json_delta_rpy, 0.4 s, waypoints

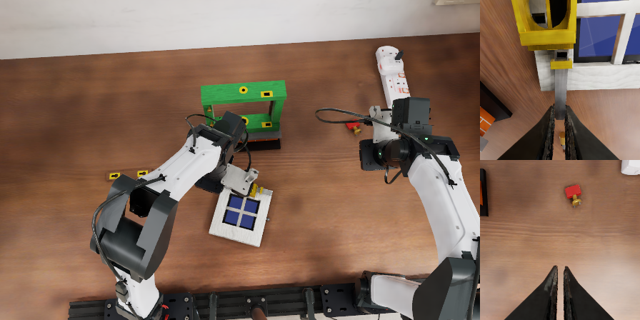R 316 -287 142, 35 1 -93, 1 -100 0, 5. L 305 89 46, 3 7 -100, -93 38 0, 10. Camera 27 34 909, 36 -2 -93, -6 -100 -1

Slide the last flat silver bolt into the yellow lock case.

{"right": {"rotation": {"roll": 0.0, "pitch": -0.1, "yaw": 0.0}, "grip": 0.05}, "left": {"position": {"x": 4.5, "y": 18.9, "z": 4.6}, "rotation": {"roll": 1.5, "pitch": -0.1, "yaw": 2.4}, "grip": 0.00}}
